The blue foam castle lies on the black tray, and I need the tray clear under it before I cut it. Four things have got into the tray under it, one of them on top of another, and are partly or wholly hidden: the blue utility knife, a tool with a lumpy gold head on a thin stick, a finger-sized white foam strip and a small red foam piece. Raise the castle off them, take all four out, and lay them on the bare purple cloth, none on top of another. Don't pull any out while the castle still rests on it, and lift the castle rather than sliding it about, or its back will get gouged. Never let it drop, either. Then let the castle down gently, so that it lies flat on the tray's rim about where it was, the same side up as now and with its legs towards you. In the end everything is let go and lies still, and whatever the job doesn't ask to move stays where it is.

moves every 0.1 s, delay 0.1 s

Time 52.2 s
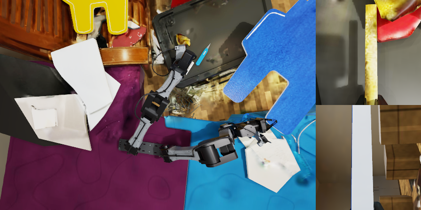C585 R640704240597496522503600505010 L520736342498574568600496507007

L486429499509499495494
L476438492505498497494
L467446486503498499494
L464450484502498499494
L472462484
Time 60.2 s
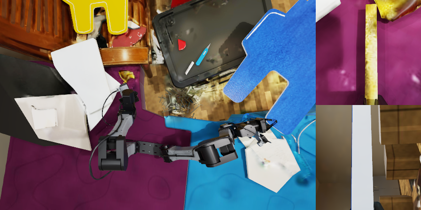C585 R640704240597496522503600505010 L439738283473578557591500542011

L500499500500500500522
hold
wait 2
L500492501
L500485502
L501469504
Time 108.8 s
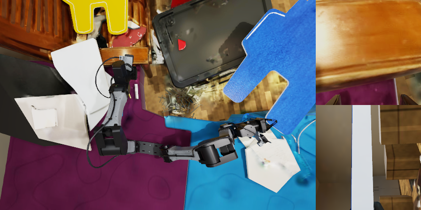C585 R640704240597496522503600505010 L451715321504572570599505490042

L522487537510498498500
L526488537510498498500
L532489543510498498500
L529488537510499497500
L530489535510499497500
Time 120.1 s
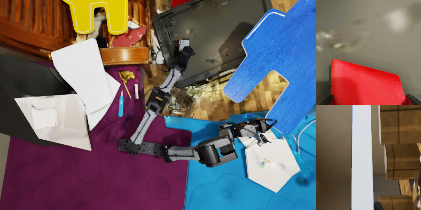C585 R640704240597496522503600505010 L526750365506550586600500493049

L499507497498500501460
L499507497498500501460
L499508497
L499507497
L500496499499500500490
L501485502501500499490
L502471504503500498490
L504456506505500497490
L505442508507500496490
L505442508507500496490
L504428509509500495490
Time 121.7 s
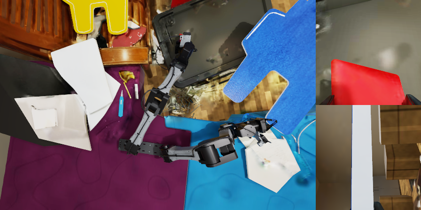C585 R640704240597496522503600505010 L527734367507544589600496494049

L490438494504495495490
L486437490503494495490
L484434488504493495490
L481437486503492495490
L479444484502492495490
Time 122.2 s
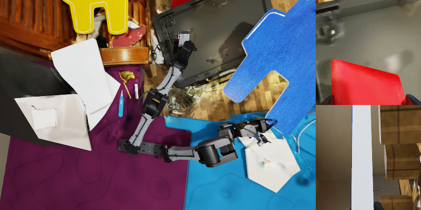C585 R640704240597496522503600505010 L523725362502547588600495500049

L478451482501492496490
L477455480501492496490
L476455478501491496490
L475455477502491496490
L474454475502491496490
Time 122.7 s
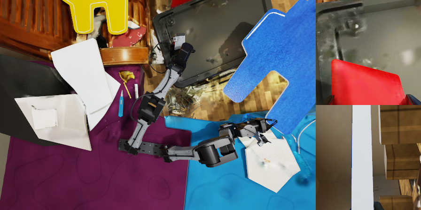C585 R640704240597496522503600505010 L515719353495551586599494509049

L473455474502491497490
R498501507500498500491 L472457473502491497490
R495502515500497500491 L471460472502491497490
R490504527500494500491 L471464471502491497490
R486506539499492501491 L472466471502492497490
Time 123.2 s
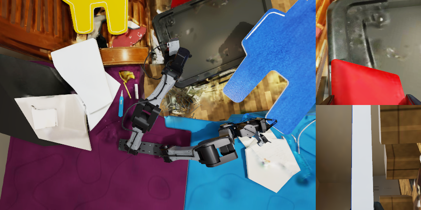C585 R639704241597496523503600505010 L507714343488554583598494518049

R487507536499492501491 L478469478503493498490
R485509536499492501491 L479470480503494498490
R485510535499493501491 L479472479503493498490
R484512535499493501491 L478474477503494498490
R481514538498492501491 L477472476503493498490
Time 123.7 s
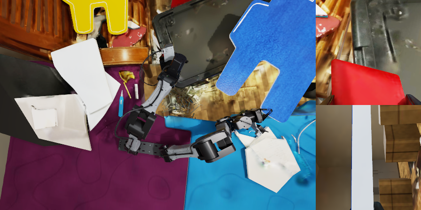C585 R633704257594496534502600505010 L499712333482556581597495525049

R479516540498491502491 L476472475503493498490
R481516536498492502491 L477473477503493498490
R479516536497492501491 L476475475503493499490
R478517536497492501491 L475478474503493499490
R478517534497492501491 L475480474503493499490
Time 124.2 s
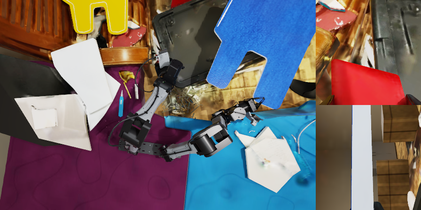C585 R625706273589497545501600504010 L492709324478557579595495531049

R477518534497492501491 L475480473503493499490
R476519534498492501491 L474480473503493499490
R477519532498492500491 L475481473503493499490
R475522532498492500491 L474483473503493499490
R474522532498492500491 L473485472503493500490
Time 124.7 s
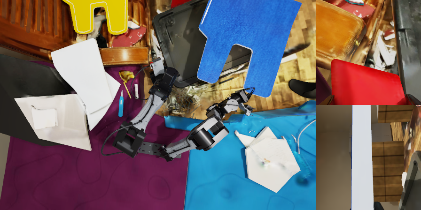C585 R615711286584500554499600503010 L485709313473558577593495536049

R476520530498493500491 L474487473502493500490
R476523529498493499491 L473487472502493500490
R476526528499493499491 L473488471503493500490
R479526525499493499491 L473489472503493500490
R479529523499494499491 L471491470503492500490
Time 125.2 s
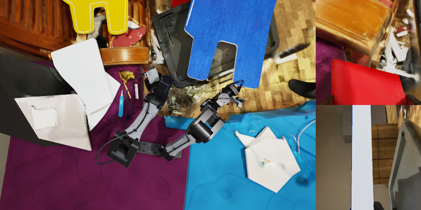C585 R605720297578503563497600500010 L477710302468559574591497542049

R480529522499494498491 L470493468503492500490
R485523518500495497491 L473493472502493501490
R488527513500497498491 L472494471502493501490
R492529509500498498491 L471496469503492501490
R495523506 L474496472502493501490
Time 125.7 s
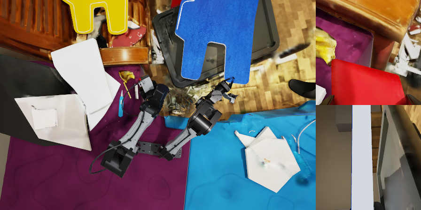C585 R599731303574504567497600498010 L469712291463559572588498547049

R496525503 L473498471502493501490
R497525502499499498491 L472498470503492501490
R498519502 L474499473502493501490
R497519502 L473500471503493501490
R497517501 L473502470503492502490
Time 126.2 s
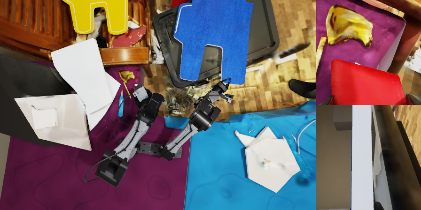C585 R599740304574504567497600497010 L462714282459559570586499552049

R498513502 L475502473503493502490
R497514501 L475504473503493502490
R497515501 L474506471503493502490
R497514501 L477505474503494501490
R497512501 L478509475503493501490
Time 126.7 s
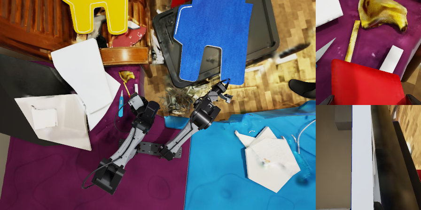C585 R599743304574503567498600498010 L454720269454558567582501557049

R497510500 L479514475503493502490
R497510500 L482512480503494502490
R497510500 L487513485504495501490
R497510500 L492511492506496500490
R497510500 L493514493506496500490
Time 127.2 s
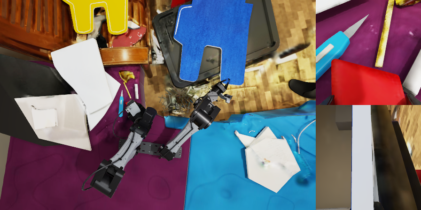C585 R599743304574502567498600498010 L448727262449558563579503561049

R497510500 L496515494505497500490
R497509500 L498510497506498500490
R498507500 L499506500506498499490
R498505501 L499503500506498499490
R498505501 L498500501505498500490
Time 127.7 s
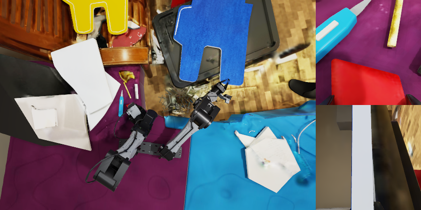C585 R599744304574502567499600499010 L448734259448558563579504562049

R498505501 L498500500505498500490
R498505501 L497502498504498501490
R499505501 L497504496503499501490
R499505501 L496504496503499501490
R499505501 L496500498504498500490
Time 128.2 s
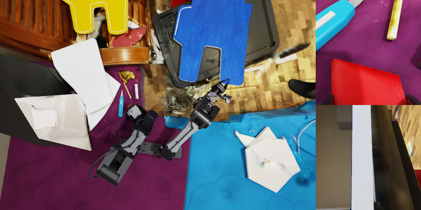C585 R599744304574501567499600499010 L448737259448557564579502562049

R499505500 L497499498
R499505500 L497499497
R499505500 L497499497
R499505500 L497499497
R499505500 L497499497
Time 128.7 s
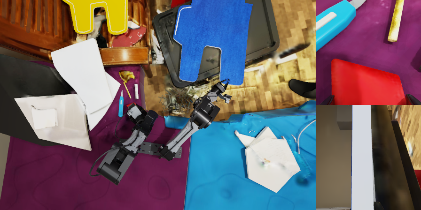C585 R599744304574501567499600499010 L448737260448556565578500563049

R499505500 L497499496
R499505500 L497499496
R499505500 L497499497
R499504500 L497499497
R499504500 L497499497
R499504500 L498499497
R499504500 L498499497
R499504500 L498499497
R500504500 L498499497
R500504500 L498499497
R500504499 L498499497
R500504500 L498499497
R500504500 L498499497
R500504500 L498499498
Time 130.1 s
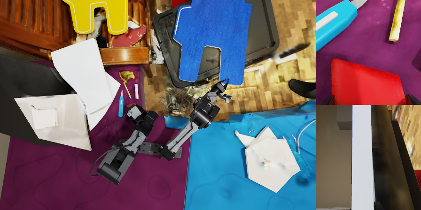C585 R598744304574501567499600499010 L448737259448555565578500563048

R500504500 L498499499
R500504500
R500504499
R500504499
R500504500
R500504500499500501540 L499499500500500501519
R500504499499500501540 L499499500500500501519
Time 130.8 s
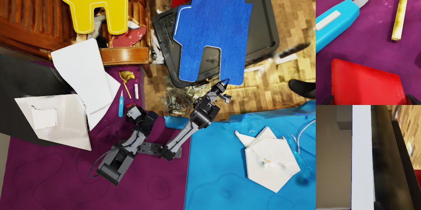C585 R598745304574502567499600498020 L448737259448556565578500563049

R500502499499500500540 L499499500500500501517
R501496499501500499540
R501493499502500499540
R501493499503500499525
R501493499503500499508
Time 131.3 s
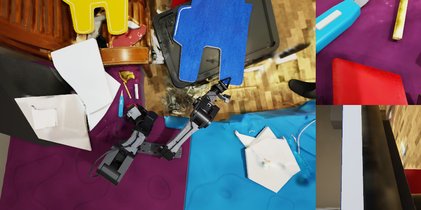C585 R598747304574505567498600495092 L447737258447556564578500563066

R501493499503500499500
R501493499503500499500
R501493499503500499500
R501493499503500499500
R501493499503500499500
R501493499503500500500
R495491493501500502500 L501492501
R489489488499500504500 L501485501
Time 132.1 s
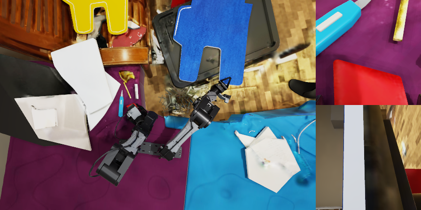C585 R597748304573505568498600494097 L447737258447555564578501563066

R480483480495501508500 L501472501
R477468479495501510500 L501465501
R483462486497501507500 L500470500497500501500
R484463487495501510500 L497470496495500503500
R482472483490502514500 L496467494493500504500
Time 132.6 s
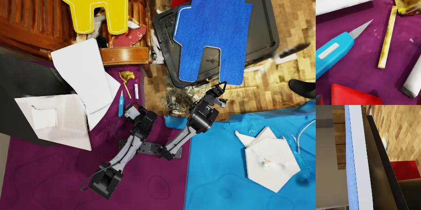C585 R588742296571519567487598485097 L448724260449553567578496563066

R480467480486502518500 L498463495494501503500
R484454484486502517500 L499463496495501502500
R490462489488502514500 L498481494494500503500
R491483488489502512500 L498494494494500503500
R491506488489502512500 L498500496495500502500
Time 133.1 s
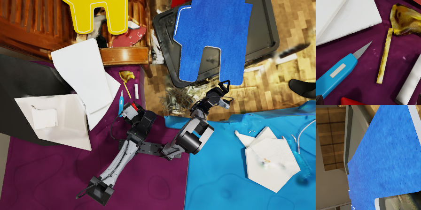C585 R584723292568534565476594476097 L448712260448554566578498563066

R493511490491502510500
R496497494495502507500 L501498501
R498483497498501504500 L503497502
R500476500 L503497503
R501476501 L503497503
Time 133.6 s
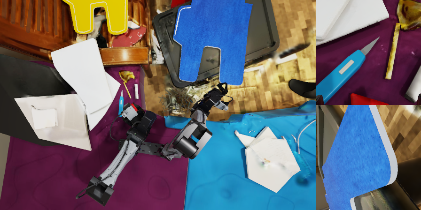C585 R581728288563549560465587465097 L447713258447555564578502563066

R501482501 L503497503
R501485500 L503497503
R502486500 L503497503
R502484501 L503497503
R503483501 L503497503
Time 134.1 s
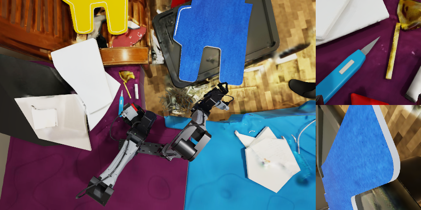C585 R580727288563551559464586464097 L447713258447555564578502563066

R503483501502502499500 L503497503
R503483502502502499500 L503497503
R503482502503502499500 L503497503
R503481502503502499500 L503497503
R503482502503502499500 L503497503
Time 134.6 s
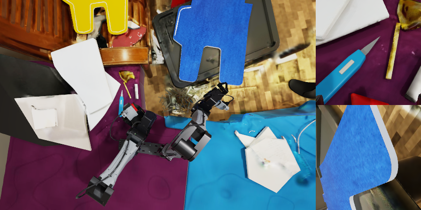C585 R580728288562552559464586463097 L447713258447555564578502563066

R503481502503502498500 L503497503
R504481502503502498500 L503497503
R504481502504502498500 L503497503
R504481502503502498500 L502498503
R504481502503502498500 L502499502
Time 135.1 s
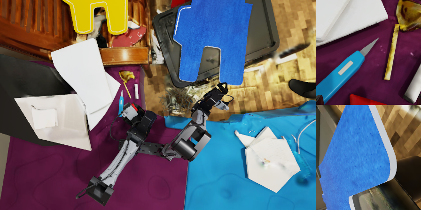C585 R580728288562552559463585463097 L447712258447555564578502563066

R504480502504502498500 L502499502
R504481502504502498500 L502499502
R504481502503502498500 L502499502
R504481502503502498500 L502499502
R504481502503502498500 L502499502
R504481502503502498500 L502499502
R504481502503502498500 L502499502
R503483501503502498500 L502499502
R502489500502502499500 L502499502
R501497498 L502499501
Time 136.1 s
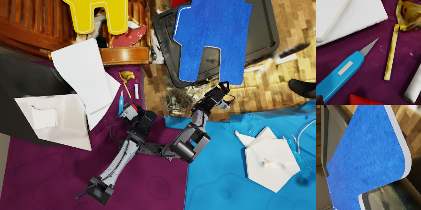C585 R581723289563549560465587466097 L447712259447555564578501563066

R501502498
R501502498
R501501498
R501501498
R501501498
R501501498
R501501498
R501501499
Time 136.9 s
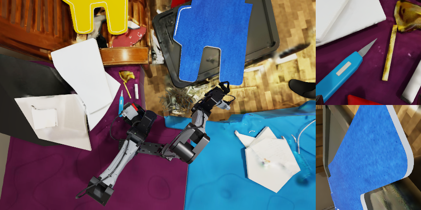C585 R581723289564549560464587466097 L448712259447555565578501563066

hold
hold
hold
hold
hold
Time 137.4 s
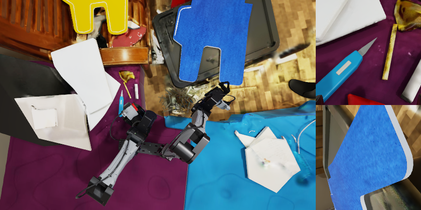C585 R581723289564549559464587466097 L448712259448556564578501563066

hold
hold
hold
hold
hold
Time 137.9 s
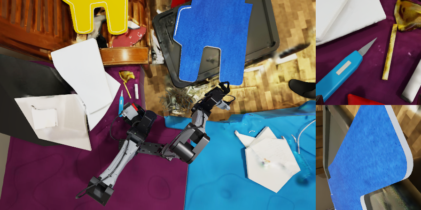C585 R581723289564549559464587466097 L448712259448556564578501563066

done
